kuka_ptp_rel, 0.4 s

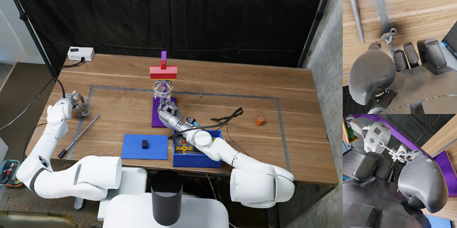R joints -33 -39 -63 -102 -156 -5 1, 561 71 146, 98 10 -15, 8 -99 -11, 25, tips 11 -142 238, 15 -180 241, 17 -136 140, 37 -141 133, 51 -143 120. L joints 54 59 11 -85 25 11 -20, 564 508 43, 13 -17 -98, 82 57 1, 37, tips -39 140 238, -37 186 239, -8 145 143, 13 145 141, 30 153 122. Camera -339 -14 1292, 59 5 -81, 9 -100 1

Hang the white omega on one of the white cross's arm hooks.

R: PTP_REL {A1 0.07, A2 0.06, A3 -0.04, A4 0.02, A5 0.05, A6 0.01, A7 0.01}
R: GRIP(0.0)
L: GRIP(40.0)
